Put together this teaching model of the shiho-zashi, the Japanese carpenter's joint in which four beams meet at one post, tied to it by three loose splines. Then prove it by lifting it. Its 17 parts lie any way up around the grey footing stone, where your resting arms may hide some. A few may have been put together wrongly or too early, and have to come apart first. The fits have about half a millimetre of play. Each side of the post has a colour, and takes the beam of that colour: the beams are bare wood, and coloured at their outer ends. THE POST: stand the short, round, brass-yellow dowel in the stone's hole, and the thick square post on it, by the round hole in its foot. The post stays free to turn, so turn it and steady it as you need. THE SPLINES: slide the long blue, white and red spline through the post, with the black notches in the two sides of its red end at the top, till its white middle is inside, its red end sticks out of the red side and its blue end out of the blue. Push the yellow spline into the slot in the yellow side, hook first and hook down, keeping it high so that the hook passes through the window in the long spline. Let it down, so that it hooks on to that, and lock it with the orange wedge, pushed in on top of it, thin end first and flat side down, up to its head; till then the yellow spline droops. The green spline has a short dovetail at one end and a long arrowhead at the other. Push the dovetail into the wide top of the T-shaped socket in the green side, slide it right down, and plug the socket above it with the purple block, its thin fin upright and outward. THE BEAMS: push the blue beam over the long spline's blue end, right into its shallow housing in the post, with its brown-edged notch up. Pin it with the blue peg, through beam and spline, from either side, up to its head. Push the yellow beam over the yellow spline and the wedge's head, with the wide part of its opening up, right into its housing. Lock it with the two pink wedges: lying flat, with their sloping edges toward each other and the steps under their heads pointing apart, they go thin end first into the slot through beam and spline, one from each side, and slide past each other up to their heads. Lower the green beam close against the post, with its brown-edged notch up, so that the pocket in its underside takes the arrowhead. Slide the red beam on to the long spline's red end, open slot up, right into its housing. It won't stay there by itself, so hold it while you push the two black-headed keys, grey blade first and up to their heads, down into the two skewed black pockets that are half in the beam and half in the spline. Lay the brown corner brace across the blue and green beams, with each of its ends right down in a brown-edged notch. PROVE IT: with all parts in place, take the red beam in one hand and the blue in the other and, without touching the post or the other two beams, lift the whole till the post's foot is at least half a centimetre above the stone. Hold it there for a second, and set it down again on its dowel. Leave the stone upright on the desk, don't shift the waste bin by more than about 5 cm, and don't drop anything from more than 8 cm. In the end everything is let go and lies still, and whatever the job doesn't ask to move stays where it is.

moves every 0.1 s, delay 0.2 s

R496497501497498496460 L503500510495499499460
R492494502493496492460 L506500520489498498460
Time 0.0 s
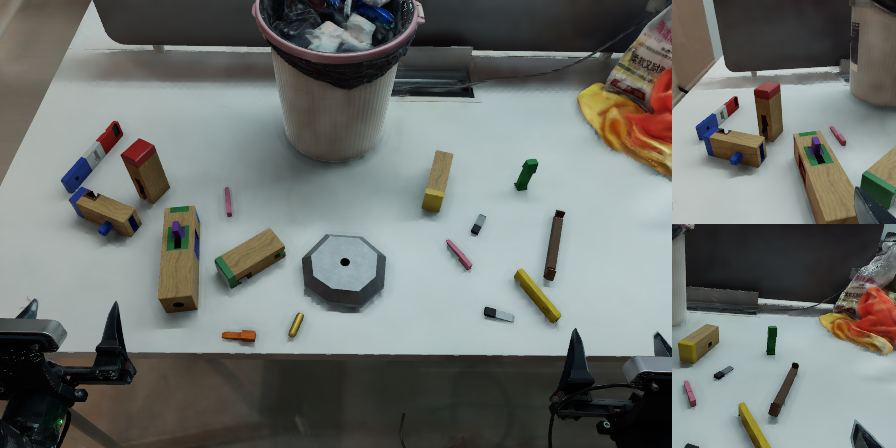C554 R581637311506504600600497494088 L426637320500506600600501500088

R488490502491494488460 L508494529487496498460
R486490502490493486477 L508490534487494497474
R490495502492495489489 L505492525492495498486
R491496502492495488500 L505495525491495498495
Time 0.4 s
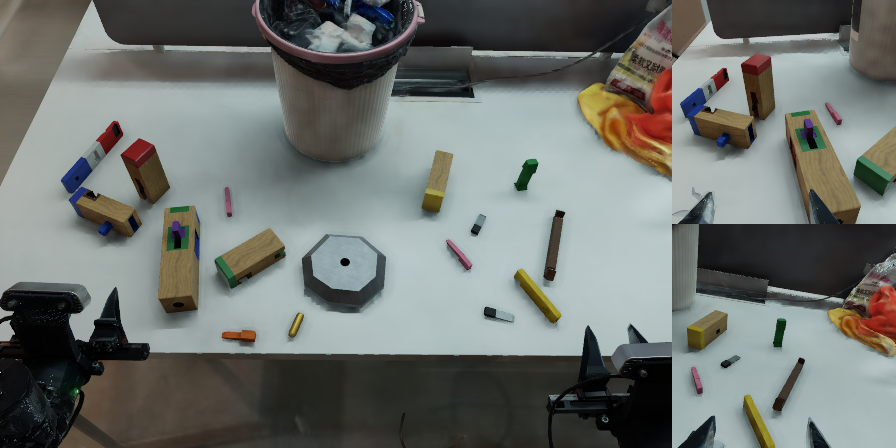C554 R578635312501513599599488500039 L430640327499524597600501500039

R490495502491494487500 L508499530487495497500
R491493502494495489500 L507500526489496498500
R491495502494494489500 L506506524488495498500
R490495502493493487500 L507511527485495498500
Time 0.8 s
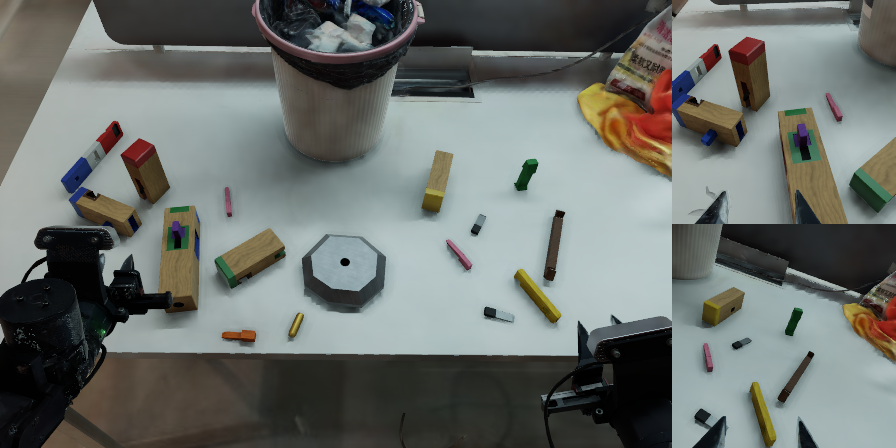C554 R574633313496524597596474510033 L434639338496539592600500504030

R491494502494494489500 L507509524488496498500
R491495502494493489500 L506513523488496498500
R490496502493492487500 L507516526486495498500
R490495502494493489500 L507514522488496499500
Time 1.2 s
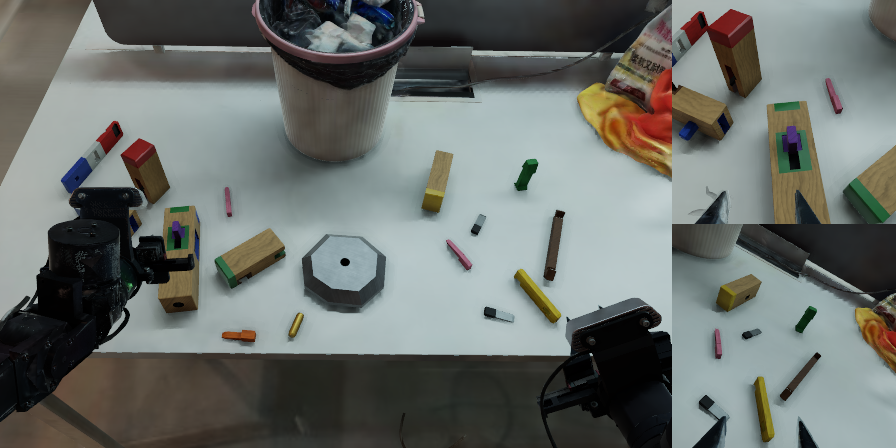C554 R571631314492534594591463521033 L437643348493555583600500508030

R488495502494492488500 L506513518489496499500
R487495503493490485500 L505513519489496499500
R484494504492488484500 L502508512493497499500
R484494505492487483500 L500502503497498500500
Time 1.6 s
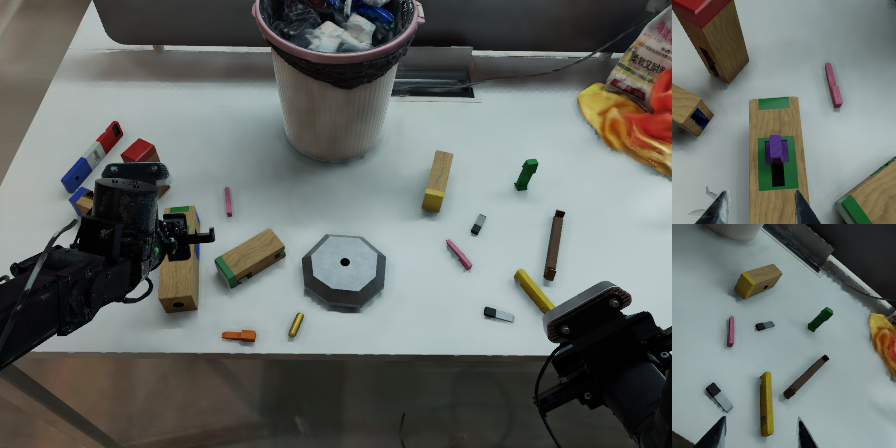C554 R566629315489544589582453533033 L441649356491568573599500512030

R483495505492487483500 L499498499
R483495505493486483500 L499497500
R482496505493486484500 L499498500
R481497506493486484500 L499498500
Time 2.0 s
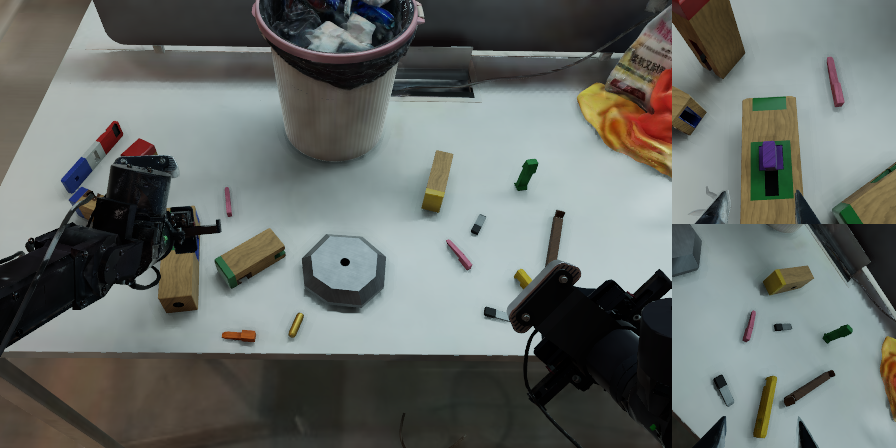C554 R560627318484556581564443552033 L441651358490571570599501513030

R480498507494485484500 L498498500
R480498507494485484500 L498498500
R478498507494485484500
R477499507494484484500
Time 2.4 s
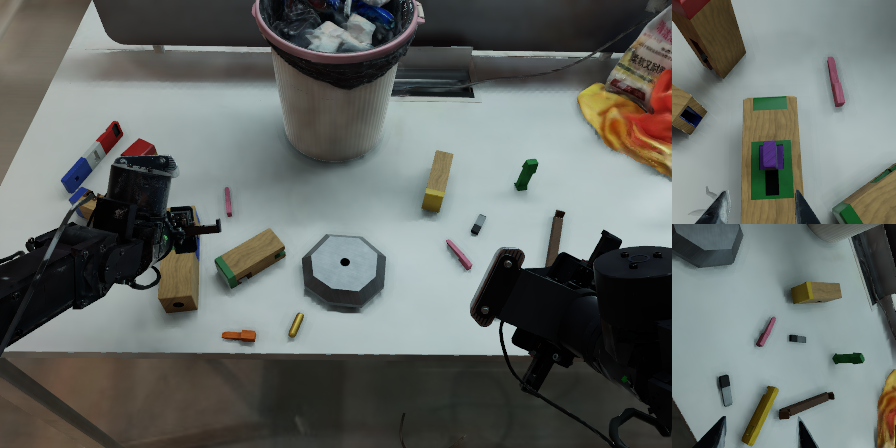C554 R553626321482567572541439568033 L441651358490571570599501514030

R477501507495484485500
R476502507495484485500
R474504507495484485500
R474505507495483485500
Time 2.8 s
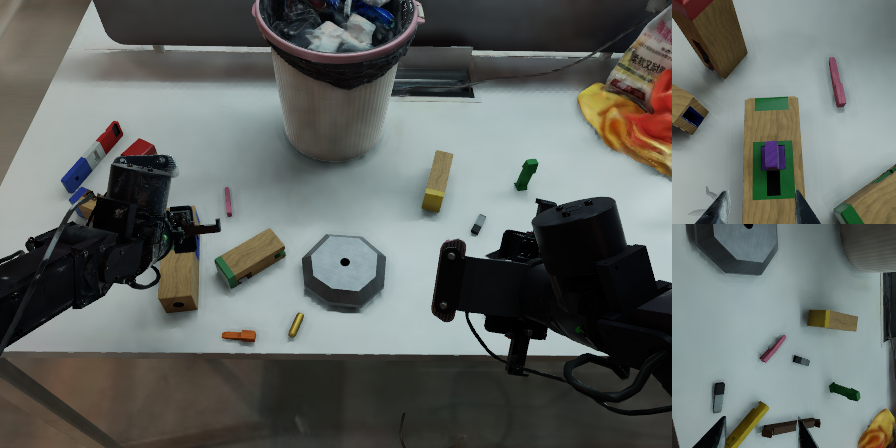C554 R543626325482576562515439578033 L441651358490571570599501514030

R473507506495483485500
R472508506495483485500
R471510505495483486500
R471511504495483486500
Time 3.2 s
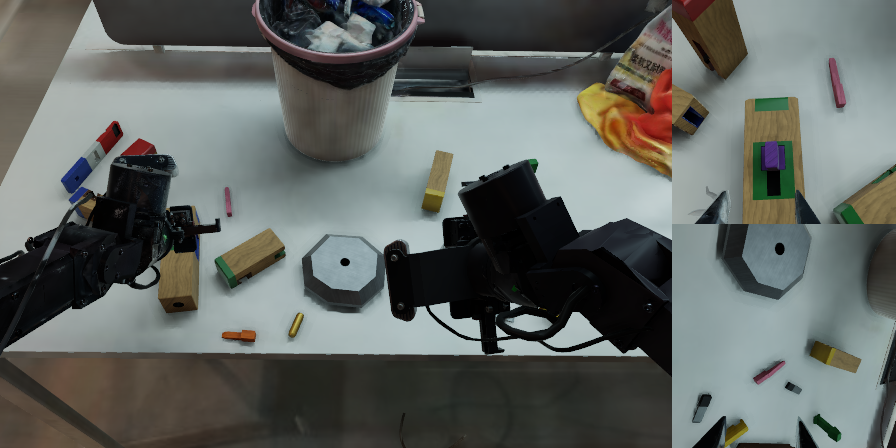C554 R533628329484583553488445583033 L441651358490571570599501514030

R469513502495482486500
R469515502496482486500
R469518500496482486500
R470519499496482486500
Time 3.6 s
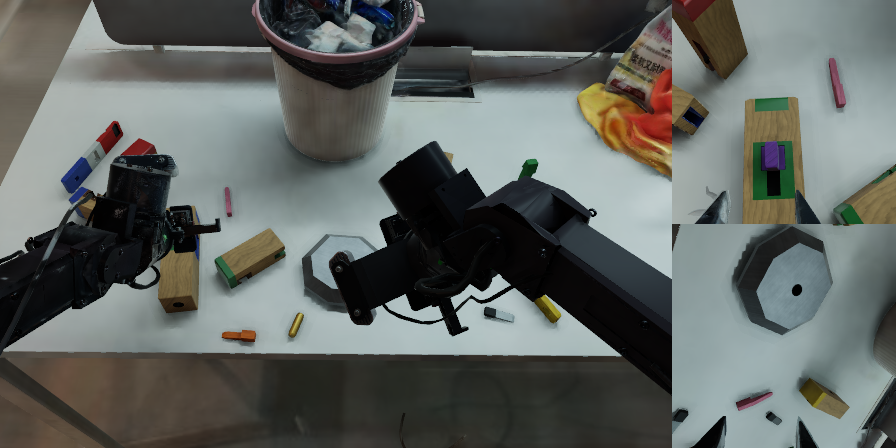C554 R521633332487589544462455581033 L441650358490571570599501514030

R470520497495481487500
R471521496495482487500
R482513495497488491500
R483515493497488491500
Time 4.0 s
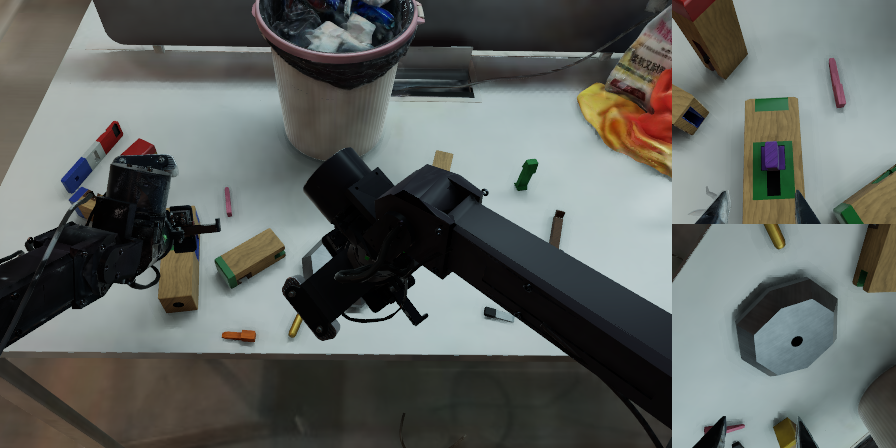C554 R508641334492593536438467571033 L441650358490571570599501514030

R480517494497486489500
R483516494497488491500
R485518490497487491500
R483516491497486491500
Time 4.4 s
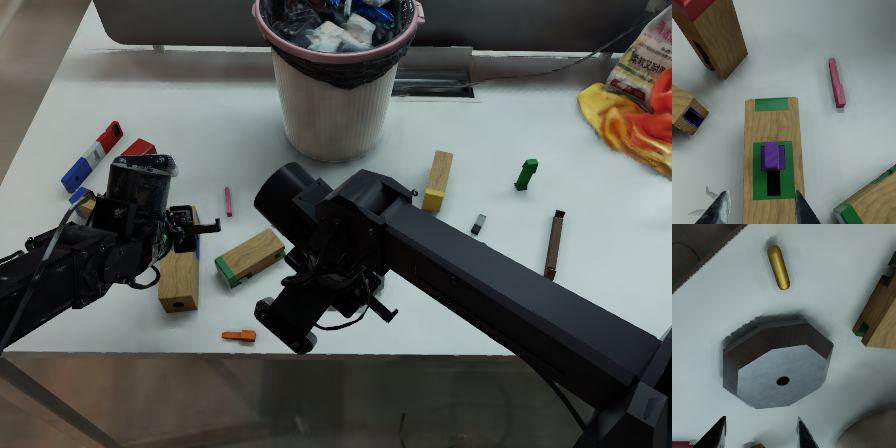C554 R499648333497595532425477562033 L441650358490571570599501514030

R484516491497488491500
R488515490497490492500
R491512492498491493500
R491512491498491493500
